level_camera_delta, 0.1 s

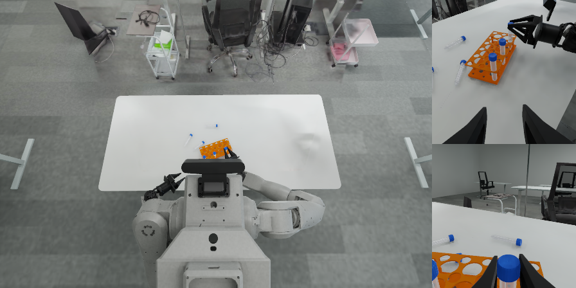R 67 1205 397, -45 -13 88, 89 -2 45, 20. L -207 1132 199, 71 37 60, 65 0 -76, 34. Camera 1321, 0 94 34, 100 0 0

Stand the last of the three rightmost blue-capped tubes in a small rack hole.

R500507501500500500490 L500500500500500500501
